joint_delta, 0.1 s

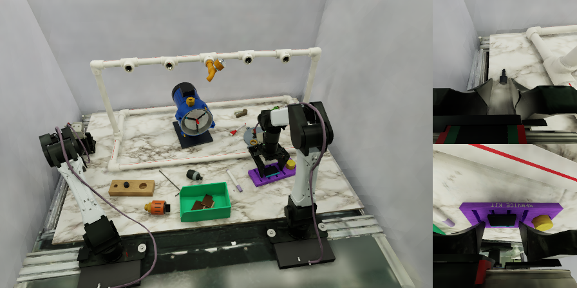R joints 4 104 63 -48 0 -10, 273 -289 34, 1 0 -100, 24 -97 0, 80. L joints 26 141 71 59 32 5, 554 493 17, 98 -9 -15, -10 -100 -1, 44. Camera -425 22 886, 71 -9 -70, -12 -99 0

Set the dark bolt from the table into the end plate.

R499497499497500499501 L499498499488497502501
